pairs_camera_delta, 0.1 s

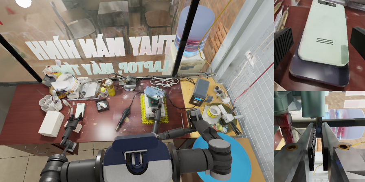R 194 72 1341, 23 -84 49, -1 -51 -86, 7. L -541 210 1498, 0 -50 87, 97 -22 -13, 73. Camera 1426, -3 -51 -86

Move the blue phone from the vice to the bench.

R: position x=+15 y=-11 z=+5 rotation rx=+0.2 ry=-5.1 rz=-9.2 grip=-7 | L: position x=+0 y=+0 z=+0 grip=+2
